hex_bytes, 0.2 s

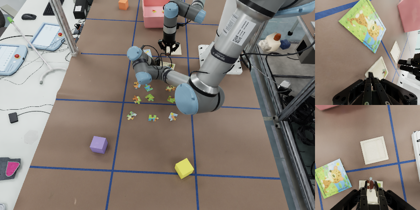R 89 947 1062, 0 100 0, 97 0 -23, 28. L 22 998 956, 41 82 40, 58 -58 57, 4. Camera 1017, 2 82 57, 100 -2 0

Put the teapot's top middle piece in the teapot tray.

6F88758E6800800800FFE800800800800800800F26
